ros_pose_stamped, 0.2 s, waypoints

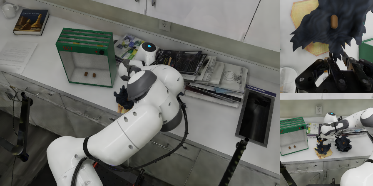R 651 181 76, -1 25 -97, -15 96 25, 31. Camera -135 -285 1227, 52 28 -80, 47 -88 0
pose: {position: {x: 0.6513, y: 0.1814, z: 0.0756}, orientation: {x: -0.076, y: 0.989, z: 0.127, w: 0.006}}
gripper: {position: 0.0308}

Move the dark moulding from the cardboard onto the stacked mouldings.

pose: {position: {x: 0.6347, y: 0.1697, z: 0.1499}, orientation: {x: 0.000, y: 0.993, z: 0.121, w: 0.004}}
gripper: {position: 0.0004}
